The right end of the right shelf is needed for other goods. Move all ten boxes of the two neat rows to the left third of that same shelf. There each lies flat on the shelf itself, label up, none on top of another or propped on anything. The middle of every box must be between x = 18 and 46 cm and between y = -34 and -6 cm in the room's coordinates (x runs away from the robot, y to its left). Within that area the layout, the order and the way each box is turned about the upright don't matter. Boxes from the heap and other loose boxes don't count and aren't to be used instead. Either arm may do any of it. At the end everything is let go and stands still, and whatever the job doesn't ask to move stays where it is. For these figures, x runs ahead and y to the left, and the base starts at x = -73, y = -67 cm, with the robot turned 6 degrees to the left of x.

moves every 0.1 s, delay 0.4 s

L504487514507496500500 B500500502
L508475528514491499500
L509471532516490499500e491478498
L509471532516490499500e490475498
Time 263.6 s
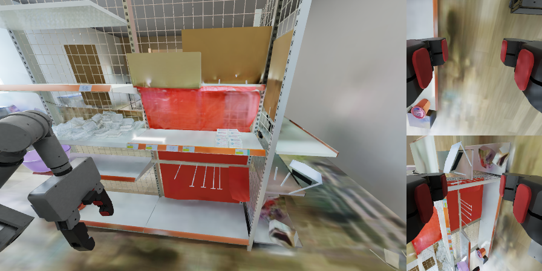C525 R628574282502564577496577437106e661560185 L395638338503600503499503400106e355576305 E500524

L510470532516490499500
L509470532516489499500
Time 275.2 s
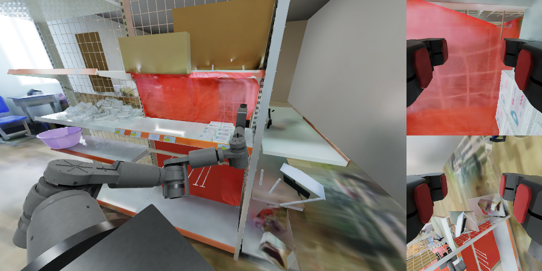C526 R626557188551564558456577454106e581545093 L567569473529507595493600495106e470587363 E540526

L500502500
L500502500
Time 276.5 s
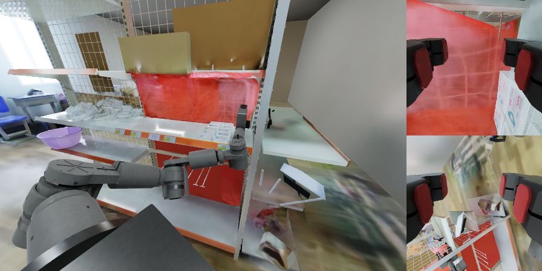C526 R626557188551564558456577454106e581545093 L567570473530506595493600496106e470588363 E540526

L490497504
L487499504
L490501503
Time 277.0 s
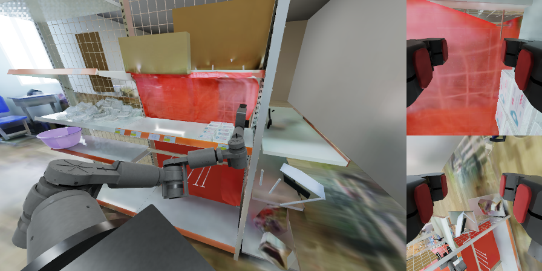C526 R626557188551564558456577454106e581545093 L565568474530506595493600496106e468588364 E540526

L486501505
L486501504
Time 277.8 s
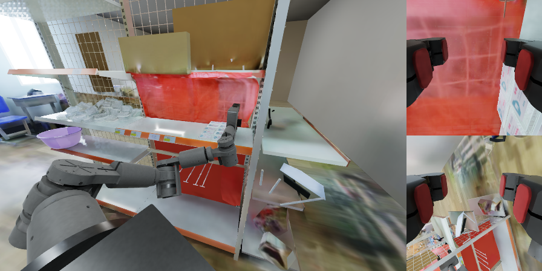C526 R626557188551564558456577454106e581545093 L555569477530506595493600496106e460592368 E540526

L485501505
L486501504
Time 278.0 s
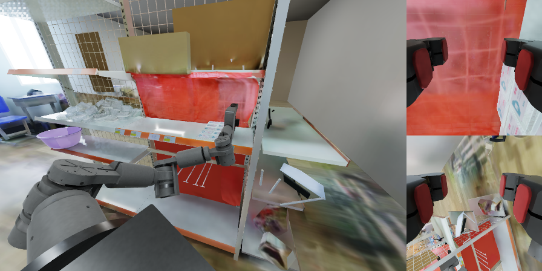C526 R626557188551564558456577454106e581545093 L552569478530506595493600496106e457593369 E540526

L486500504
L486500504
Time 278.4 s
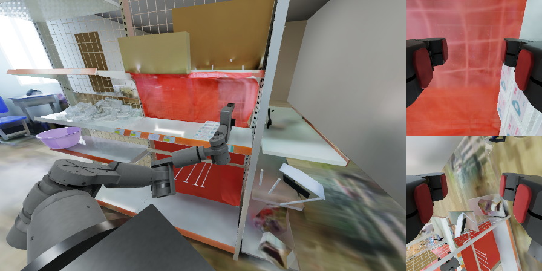C526 R626557188551564558456577454106e581545093 L547569480530506595493600496106e453594370 E540526

L489500504
L487500504
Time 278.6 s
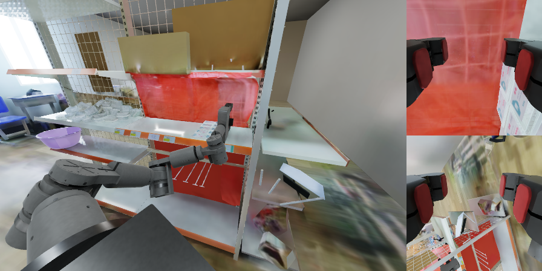C526 R626557188551564558456577454106e581545093 L544568481530506595493600496106e450595371 E540526

L486501504
L487501504
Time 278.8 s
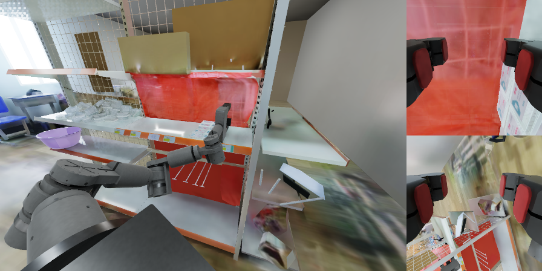C526 R626557188551564558456577454106e581545093 L541569481530506595493600495106e448595371 E540526

L486501504
L486500504
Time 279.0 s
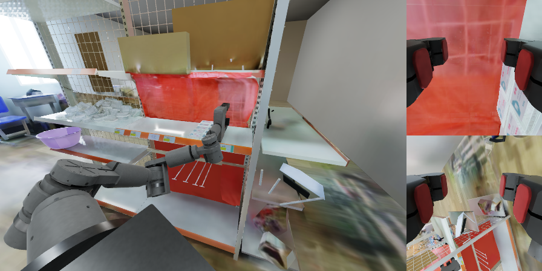C526 R626557188551564558456577454106e581545093 L539569482530506595493600496106e445595372 E540526

L486500505
L490500503
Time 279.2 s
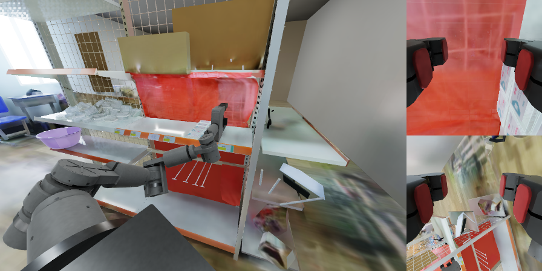C526 R626557188551564558456577454106e581545093 L536569483530506595493600495106e443596372 E540526

L489501503
L487501504
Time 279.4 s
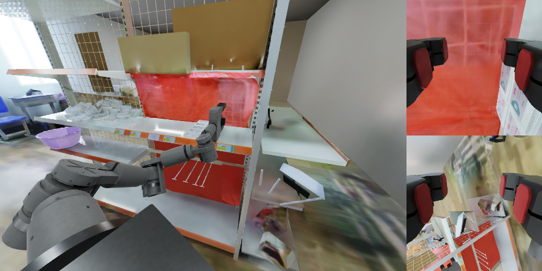C526 R626557188551564558456577454106e581545093 L533569484530507595493600495106e440596373 E540526

L486501504
L487500504
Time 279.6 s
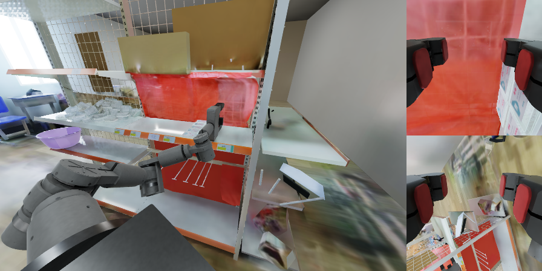C526 R626557188551564558456577454106e581545093 L530569485530507595493600495106e438596373 E540526

L487500504
L486500504
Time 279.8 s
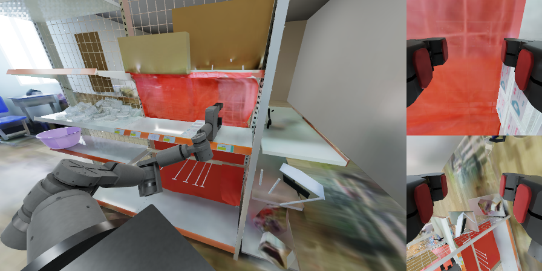C526 R626557188551564558456577454106e581545093 L528569486530506595493600495106e435597374 E540526

L486500504
L489501503
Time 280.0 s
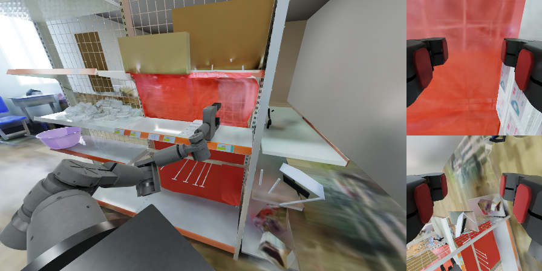C526 R626557188551564558456577454106e581545093 L525569487530507595493600495106e433597374 E540526

L490501503
L488500504
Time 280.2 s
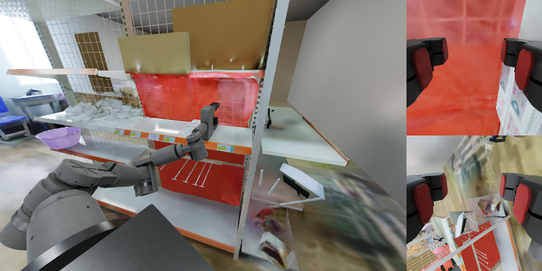C526 R626557188551564558456577454106e581545093 L522569487530507595493600495106e430597374 E540526

L486501505
L486501504
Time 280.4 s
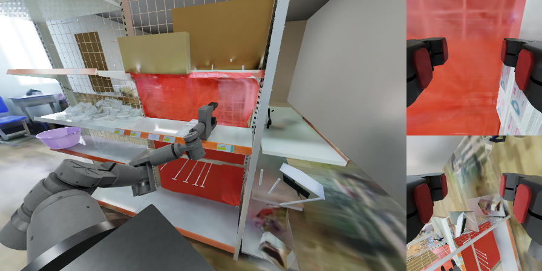C526 R626557188551564558456577454106e581545093 L520569488530507595493600495106e428597374 E540526

L487500504
L487500504
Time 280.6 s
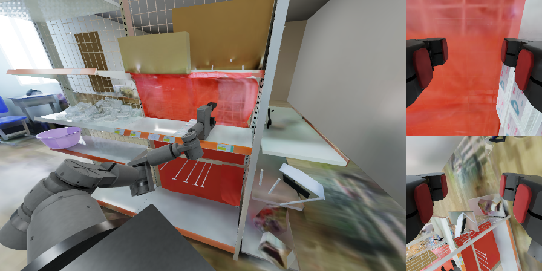C526 R626557188551564558456577454106e581545093 L518569489530507595493600495106e425597374 E540526

L486500504
L489501503
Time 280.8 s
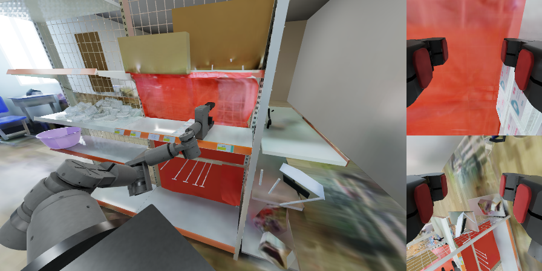C526 R626557188551564558456577454106e581545093 L514569490530507595493600495106e422597374 E540526

L490501503
L488500504
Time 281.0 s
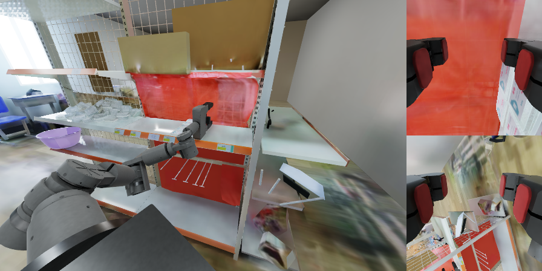C526 R626557188551564558456577454106e581545093 L512569491530507595493600495106e420596374 E540526

L486500504
L486501504
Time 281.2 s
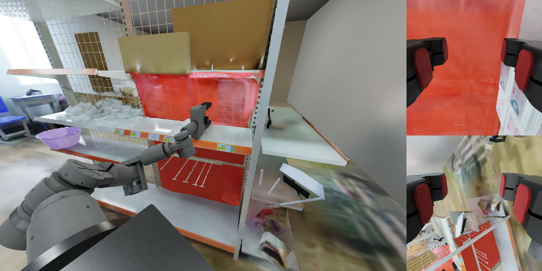C526 R626557188551564558456577454106e581545093 L509569492530507595493600495106e417596374 E540526

L486501504
L487501504
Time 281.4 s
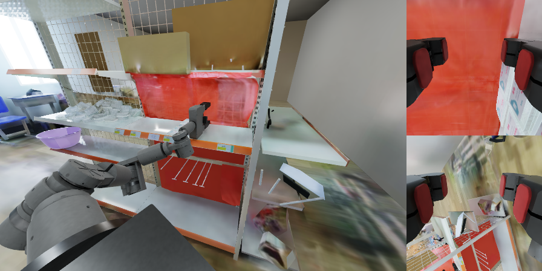C526 R626557188551564558456577454106e581545093 L507569493530507595493600495106e415596374 E540526

L487500504
L490500503
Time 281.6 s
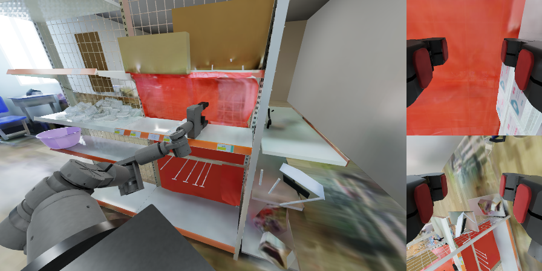C526 R626557188551564558456577454106e581545093 L503569494530507595493600495106e412595374 E540526

L489501503
L487500504
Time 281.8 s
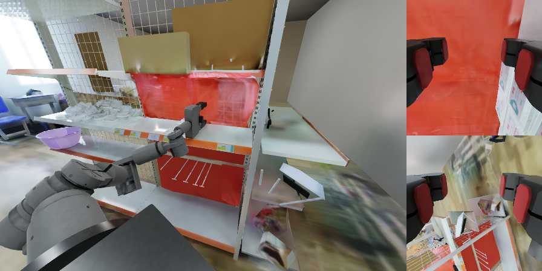C526 R626557188551564558456577454106e581545093 L501569494530507595493600495106e409595373 E540526

L486500504
L487500504
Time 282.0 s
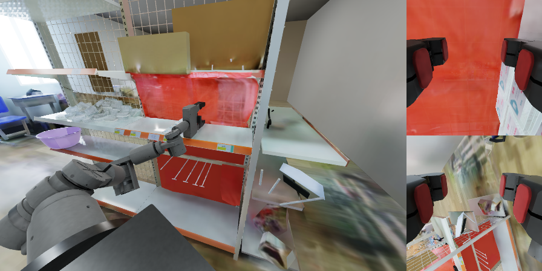C526 R626557188551564558456577454106e581545093 L498569495530507595493600495106e407595373 E540526

L487501504
L487501504
